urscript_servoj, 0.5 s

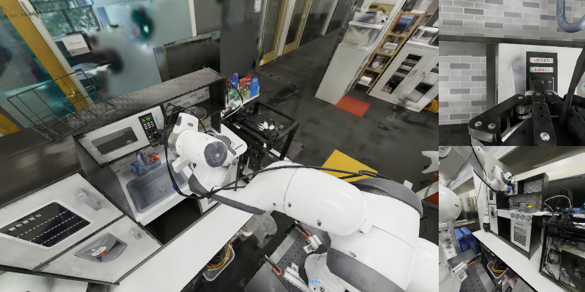R joints -105 -22 118 -103 -10 183 29, 757 291 536, 93 15 -34, -15 99 1, 0. Camera 222 411 987, 52 -43 -74, -64 -77 -1
servoj([-1.8335, -0.3868, 2.0660, -1.8044, -0.1749, 3.1962, 0.5113])
rq_move(254)

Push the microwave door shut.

servoj([-1.8286, -0.3676, 2.0740, -1.7962, -0.1507, 3.1700, 0.4625])
rq_move(255)
